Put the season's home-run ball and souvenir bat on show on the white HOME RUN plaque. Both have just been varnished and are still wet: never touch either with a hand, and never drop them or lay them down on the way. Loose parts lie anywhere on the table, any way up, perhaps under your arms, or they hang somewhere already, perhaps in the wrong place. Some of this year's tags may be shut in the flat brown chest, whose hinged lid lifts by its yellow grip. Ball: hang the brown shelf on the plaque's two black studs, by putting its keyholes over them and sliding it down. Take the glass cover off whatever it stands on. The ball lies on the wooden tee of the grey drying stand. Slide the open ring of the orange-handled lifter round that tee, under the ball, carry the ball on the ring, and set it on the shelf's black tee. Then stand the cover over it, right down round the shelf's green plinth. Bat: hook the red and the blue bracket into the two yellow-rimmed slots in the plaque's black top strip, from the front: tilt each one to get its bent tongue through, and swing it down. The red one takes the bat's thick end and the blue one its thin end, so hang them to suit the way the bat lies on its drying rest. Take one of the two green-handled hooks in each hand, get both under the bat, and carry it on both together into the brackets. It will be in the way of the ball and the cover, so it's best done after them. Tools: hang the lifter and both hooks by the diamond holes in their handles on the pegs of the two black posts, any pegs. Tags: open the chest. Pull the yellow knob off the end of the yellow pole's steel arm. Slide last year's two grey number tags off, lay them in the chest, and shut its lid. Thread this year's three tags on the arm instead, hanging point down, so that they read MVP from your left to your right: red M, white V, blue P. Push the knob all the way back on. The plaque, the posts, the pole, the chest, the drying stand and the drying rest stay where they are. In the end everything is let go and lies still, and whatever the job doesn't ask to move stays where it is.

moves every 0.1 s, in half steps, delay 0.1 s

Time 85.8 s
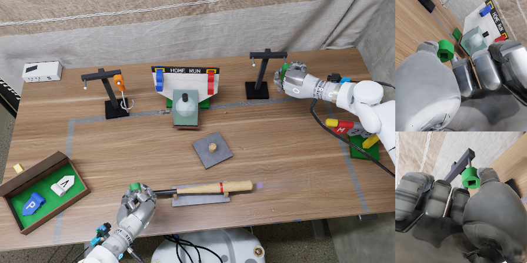C562 R577699418498522598600501502027e628658284 L455719321464521591593498537027e421673178

R500500488
R499498494
hold
hold
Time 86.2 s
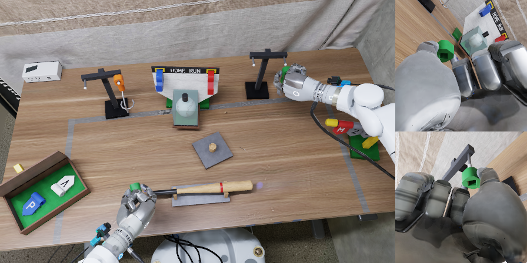C562 R576699417497522598600501502027e630658282 L455719321464521591593498537027e421673178

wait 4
R484488471486514500490
R468474445473528502490
R458470413463538503490
R475484438476526501490
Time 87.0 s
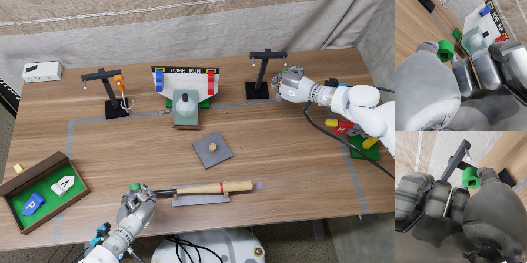C562 R573696407516540590598503481027e632656280 L455719321464521591593498537027e421673178

R485492437476528499490
R497500453480526499490
R486506415480522499490
R495522382476530499490
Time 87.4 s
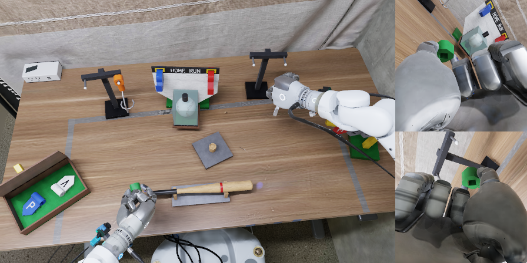C562 R571696395532553579593499463027e634656276 L455719321464521591593498537027e421673178

R492538357482520497490
R492542359492508499490
R490552357502498498490
R482560356510490497490
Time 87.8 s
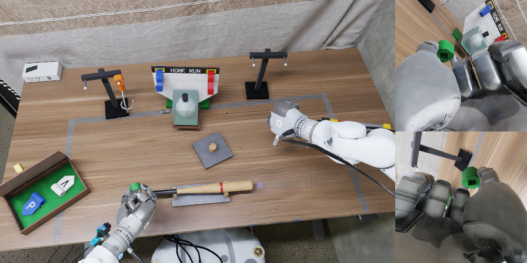C562 R570703368539557572589496455027e641657262 L455719321464521591593498537027e421673178

R471568354518478499490e526532346
R462574347526470500490e510564318
R457574348535466499490e502554304
R473556383527474498490e501522351
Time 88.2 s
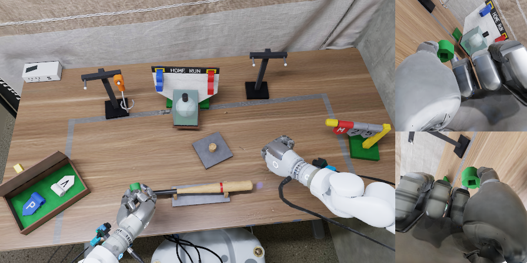C562 R564712349528542586595500469027e645659239 L455719321464521591593498537027e421673178

R465556382529470496490e499498368
R473540421516478498490
R462534442506486501490
R454508471516488498490
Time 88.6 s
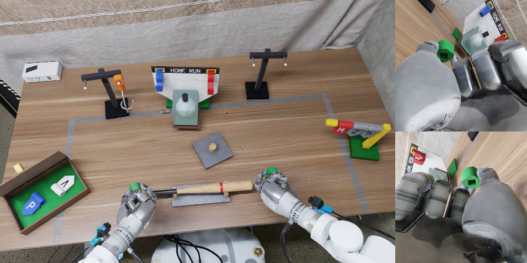C562 R558718334515527595599501484027e645661222 L455719321464521591593498537027e421673178

R461506478510492499490
R484510488
hold
hold
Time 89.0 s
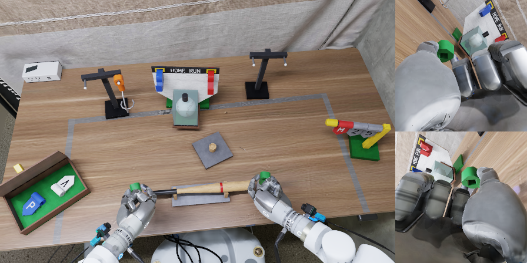C562 R554719331512522597599502488027e644662222 L455719321464521591593498537027e421673178

hold
R476498497500498500490 L528496504498500498490
R456498494 L556492506496500497490
R437496491 L582490508
R430496492 L587490511
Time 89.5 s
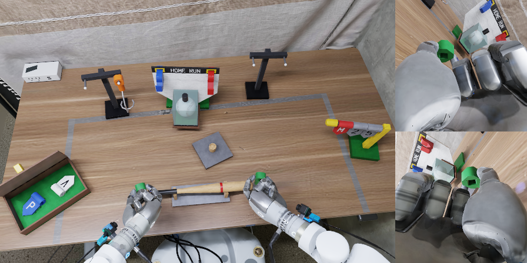C562 R548719330512522597599501488027e643666225 L463719321463523590592498538027e422675181

R428494494 L571486510
R432494496 L553476512
R455484502 L525464512
R479474505 L510458512
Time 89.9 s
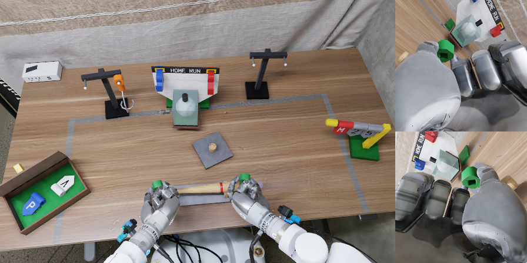C562 R536719329511523597599501488027e639674230 L473716322464523590593498537027e422679185

R495472507 L499464508
R499476506 L497472506502498502490
R500480502 L498480502e492498511
R502480502 L502478502e490498511
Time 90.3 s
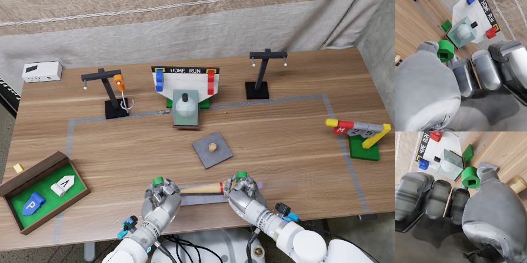C562 R535715330511523597599502489027e638675231 L473711323464523590593498538027e421679187

R502484502e505492511 L499484504
R502490502e505494511 L499490504
R500496502 L500494502
L500496502
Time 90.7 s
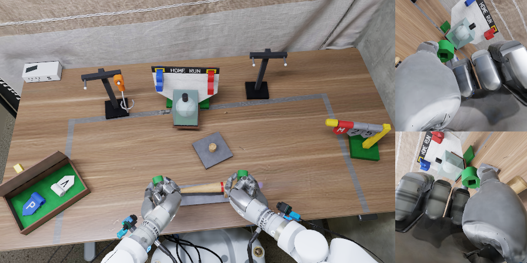C562 R536713330511523597599501488027e639674232 L473710323464523590593499538027e421679188

L500496502
hold
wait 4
R500468502 L500470502
R497438504502500500490 L499438504502500500490
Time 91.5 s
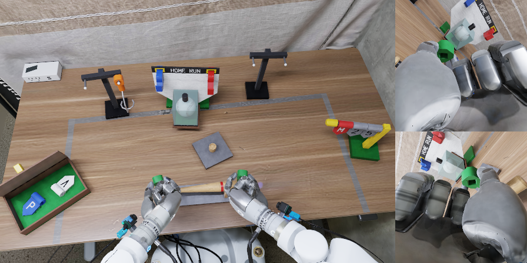C562 R536712329511524596599502488027e639674233 L473709323464524590593499538027e420680189

R496414516 L493414517506500501490
R495416521 L490416525506498501490
R489418547506504501490 L478420555506500501490
R484422570506506501490 L472422581e470508611
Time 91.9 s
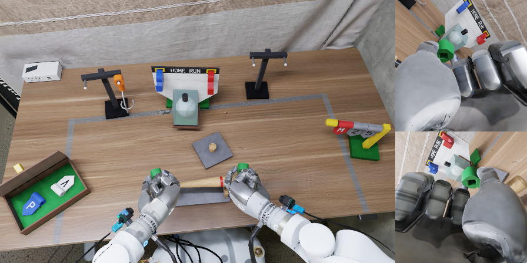C562 R534698333512524596599502487027e637675241 L473695327465524591593498537027e419681198

R475424587504506501490e451532614 L463424604504502503490e461494632
R474428595504506501490e445522625 L459426613503504505490
R474428599504506499490 L461424618506504503490
R474434597502506498490 L465424614504506501490
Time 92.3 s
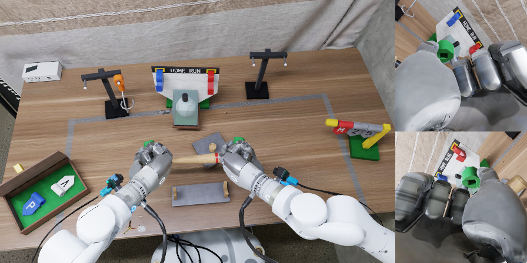C562 R529686349516523596599502483027e627680261 L467683346468523592594498534027e413680221

R472432595502506500490 L468428611502506500490
R472434595502506500490 L468428613502504502490e471434605
R475438591500506498490 L470432611502504500490e476430598
R477444590500506498490 L470434609502506500490
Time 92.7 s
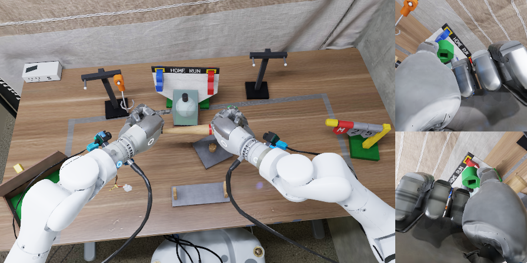C562 R524674367520523595598501479027e615678280 L462672366472524593596498529027e410671241

R483454588 L477446602
R490468585500504500490e480452556 L484456595502502500490
R496482580e490454543 L498470587
R497490576 L500480583
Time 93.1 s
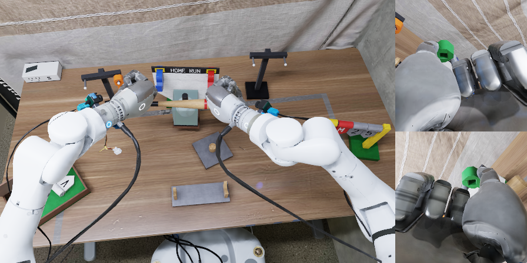C562 R521667383522523595597502477027e608671292 L458665384473524593596499528027e410662256

R501498575 L505490579
R502500573 L505494578e518468555
R502500571 L507494574500502500490e519468551
R500500569 L504494573
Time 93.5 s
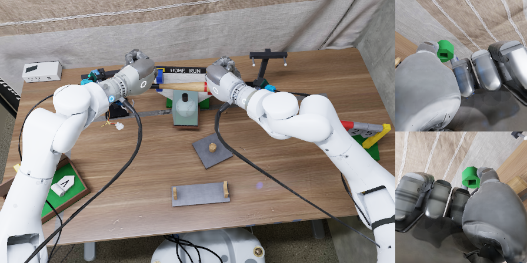C562 R522666398522523595597501477027e606666297 L458664399474524594596499527027e414658266

R500500542 L504494545
R500500514 L504496517
L504498503
hold
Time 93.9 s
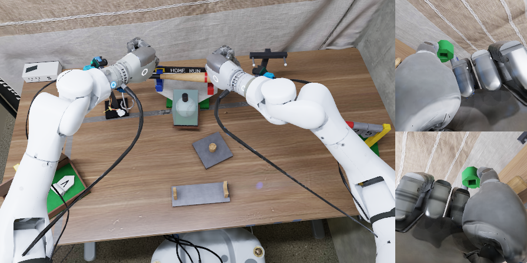C562 R522666403523523595597501476027e605663299 L458663404474523594596499527027e416655271

L504502501
hold
hold
hold
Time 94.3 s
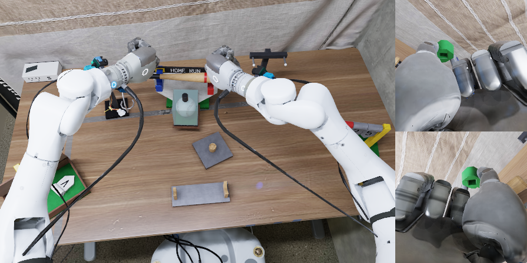C562 R522666403523523595597501476027e605664299 L459663404474523594596499527027e416655271

hold
R502514500 L502514500
R504526499 L504526501
R504538499 L502538498
R502542498 L500544498
R500536498 L498542498
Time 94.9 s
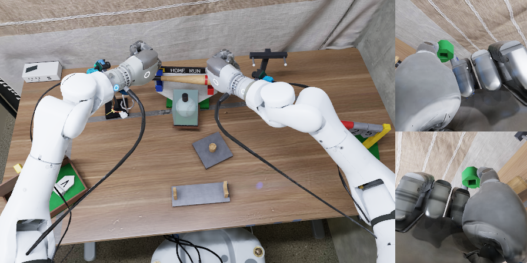C562 R522671403523523595597502476027e606665298 L460667405475523594596498526027e416657270

R501534496 L496538497
R500528498 L496532499
R500524500 L494528499
R500514500 L496518499
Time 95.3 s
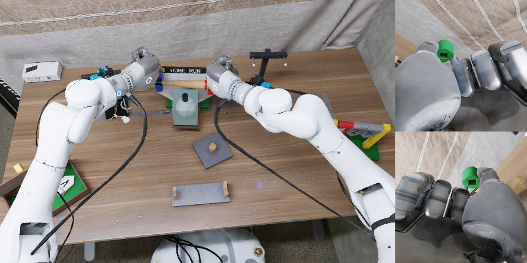C562 R522676403522523595597502477027e606667296 L460672405475523594596498526027e417659269

R502508500 L496512497
R502506498 L496506499
R502506498 L496506499
R502504500 L496504499
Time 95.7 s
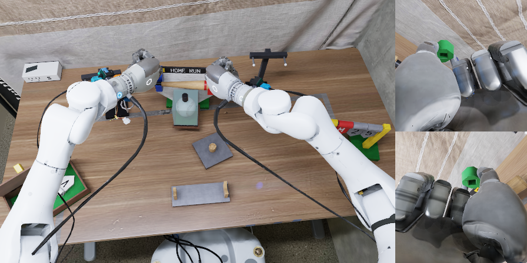C562 R522677403522523595597502477027e607667296 L460673405475523594596498526027e417660268

L496504499
L498504500
L498504500
hold
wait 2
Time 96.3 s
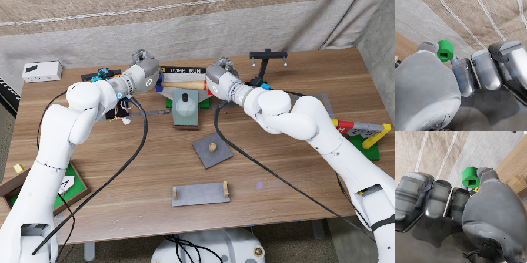C562 R522677403523523595597501476027e607668295 L460674405474523594596499527027e416660267

hold
R497516492502500498490 L499518494502502500490
R492534485 L498534488
R487532454502498498490 L500540470
R485516433 L506528458502502500490
R495502424498496502490 L507512440
